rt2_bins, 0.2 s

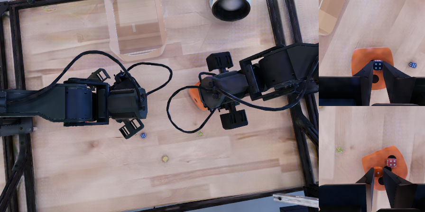R -38 -156 105, -2 26 -97, 100 7 0, 13. L -21 91 102, 12 -21 -97, -89 -46 -1, 13. Camera -97 -2 703, 9 0 -100, -14 -99 -1

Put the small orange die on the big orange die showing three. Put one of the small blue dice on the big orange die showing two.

0 128 128 125 128 128 128 255 128 127 125 128 128 128 255
